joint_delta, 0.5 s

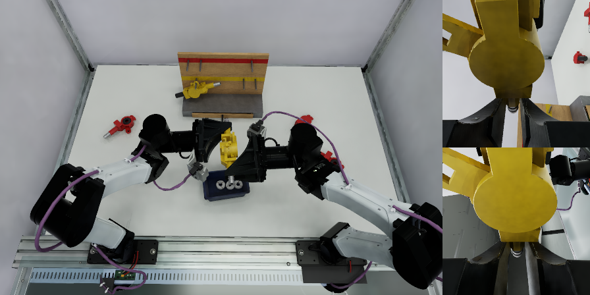R joints 36 65 34 26 -56 92, 139 -3 269, -4 100 -6, -11 -7 -99, 17. L joints -30 82 35 52 58 81, 275 2 256, 3 -100 5, -7 -5 -100, 17. Camera -174 16 938, 50 0 -87, 1 -100 0

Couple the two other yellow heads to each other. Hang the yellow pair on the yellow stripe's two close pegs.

R498500500493503505483 L501501501501503502537
